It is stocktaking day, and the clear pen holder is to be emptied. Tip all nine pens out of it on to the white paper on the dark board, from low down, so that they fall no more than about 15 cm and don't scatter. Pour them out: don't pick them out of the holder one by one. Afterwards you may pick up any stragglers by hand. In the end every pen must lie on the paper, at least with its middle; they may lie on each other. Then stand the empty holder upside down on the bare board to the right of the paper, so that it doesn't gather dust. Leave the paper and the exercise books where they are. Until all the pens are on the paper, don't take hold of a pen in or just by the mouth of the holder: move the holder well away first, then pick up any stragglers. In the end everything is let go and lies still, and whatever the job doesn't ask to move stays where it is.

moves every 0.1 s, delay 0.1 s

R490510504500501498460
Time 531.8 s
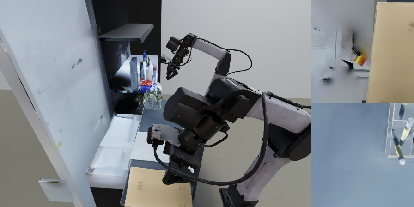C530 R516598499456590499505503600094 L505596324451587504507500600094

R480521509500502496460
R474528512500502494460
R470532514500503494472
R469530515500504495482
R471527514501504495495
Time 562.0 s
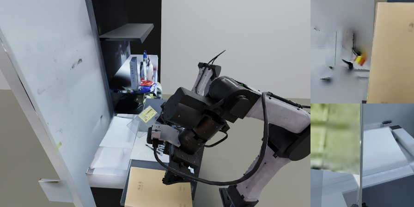C530 R497635439414525544544495590004 L505596324451587504507500600094

R501461527502513515498
R511471539502514514498
R519484550501513512498
R522491554499513512498
R522495552496513513498
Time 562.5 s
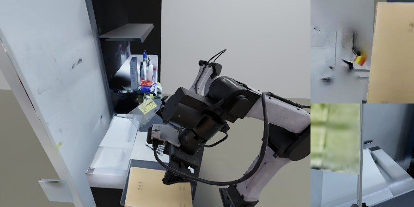C530 R497629447417518552552494585004 L505596324451587504507500600094

R520497549495513514498
R521499548495512514498
R523501550496512513498
R517496538496510513498
R516495536495511514498
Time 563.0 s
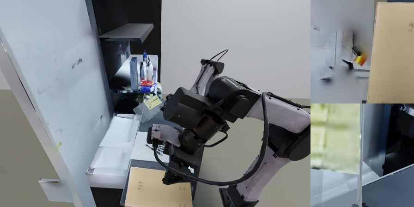C530 R505633464421517559560496580004 L505596324451587504507500600094

R517497538496512514498
R521502546497513513498
R519500539498512512498
R519499537498512512498
R519499537498513513498
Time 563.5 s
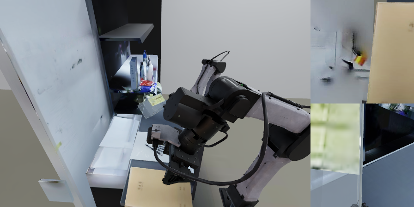C530 R510637476426517566567500575004 L505596324451587504507500600094

R525505547500515511498
R522503540502513509498
R522504537503513508498
R521505537503513509498
R524509541504515508498
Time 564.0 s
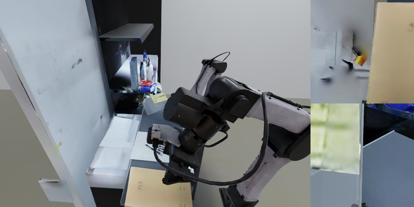C530 R515642488434518573575505566004 L505596324451587504507500600094

R524514538506514508498
R518512527506512510498
R515509519506509510498
R512505512507506512498
R510502507507505513498
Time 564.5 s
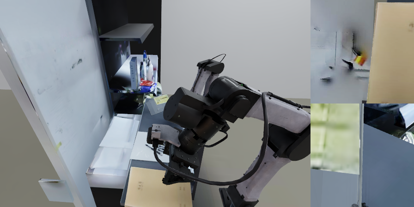C530 R520650498443517580582500558004 L505596324451587504507500600094

R510501505507504512498
R510500505506503510498
R509500504506502508498
R506499503505501505498
R504499501505500502498
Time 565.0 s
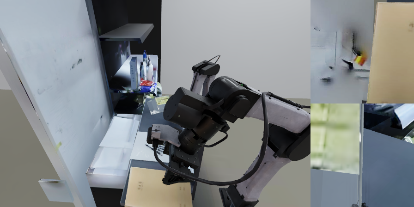C530 R521653498444510582583506556004 L505596324451587504507500600094

R501499499503499500498
R500500498503499498498
R500501498503499498498
R501501499502499498498
R501501500502499499498
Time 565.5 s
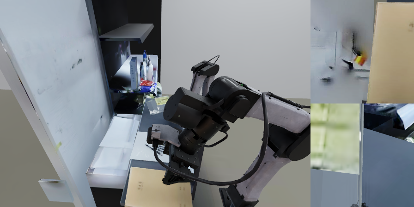C530 R520653498443510582582506556004 L505596324451587504507500600094

R502501501503499499498
R503501501503499498498
R505502502503500498498
R507502503503500499498
R507502503
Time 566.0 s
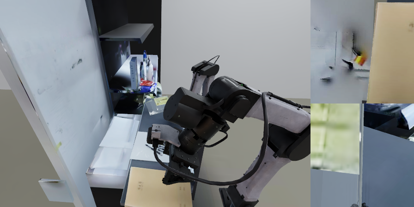C530 R519653497443511581582506557004 L505596324451587504507500600094

R506501503503500499498
R506501503503500499498
R506501503503500499498
R506501503503500499498
R506501503503500499498
R506501503503500499498
R508505500503498499514
R509509496503495498511
R511514493502493498508
R511515494501493498500
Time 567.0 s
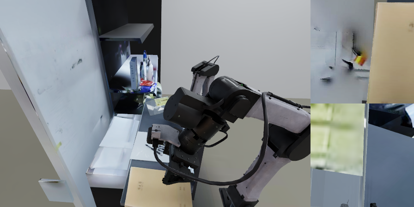C530 R520654495440511579580504560015 L505596324451587504507500600094

R510515494498493498500
R509516494496493498500
R509517494494493497500
R510518494493493495500
R511518495491494493500
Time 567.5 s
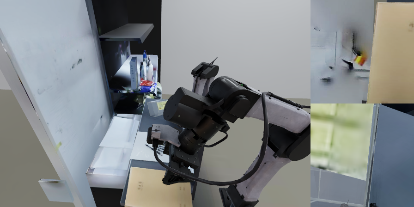C530 R521659490433516572573502568015 L505596324451587504507500600094

R512518496491494492500
R514517496491495490500
R515516497491495489500
R516515497491496488500
R516514498492498488500
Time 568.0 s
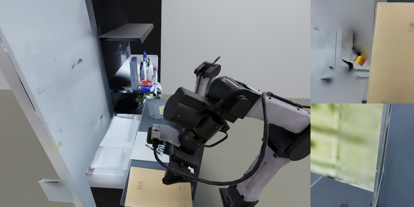C530 R523665486429532563567506574015 L505596324451587504507500600094

R516513498494497489500
R516510497496497491500
R514506495497496494500
R514506495498495494500
R514506495498495494500
